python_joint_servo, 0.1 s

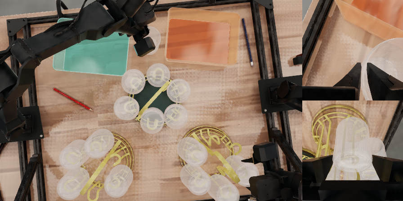R joints 58 81 66 -59 20 53, -218 -254 173, -4 41 -91, -100 -3 3, 71. L joints 40 127 99 -31 10 14, 275 -11 86, 15 -51 -85, -96 -29 0, 6. Camera 0 9 799, 4 -1 -100, -11 -99 1
right.servo_j([1.014, 1.413, 1.161, -1.038, 0.343, 0.930])
right.gripper.move(0.071)
left.servo_j([0.691, 2.208, 1.724, -0.539, 0.167, 0.239])
left.gripper.move(0.006)

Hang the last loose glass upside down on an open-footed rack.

right.servo_j([1.004, 1.427, 1.171, -1.045, 0.323, 0.926])
right.gripper.move(0.057)
left.gripper.move(0.000)
